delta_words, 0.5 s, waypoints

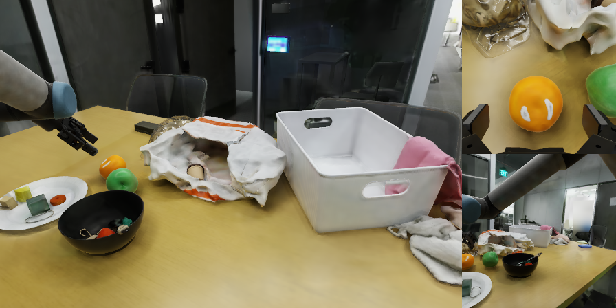R -398 338 732, 56 79 24, 40 -1 -91, 85. Camera 451, -1 46 89, 100 3 0

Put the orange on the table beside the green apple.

R left 6 up 48 near 2 tipaway 0 open 1
